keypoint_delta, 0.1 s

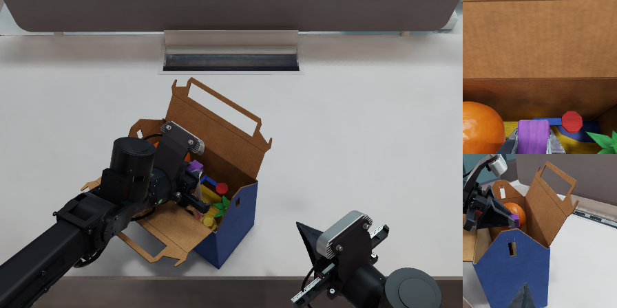R 103 595 243, -59 21 78, 80 0 61, 0. L -73 666 387, 50 59 64, 79 0 -61, 22. Camera 867, -1 85 53, 100 1 0

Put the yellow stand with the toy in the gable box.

R500500500500500500500500500 L499498504476497524510496495
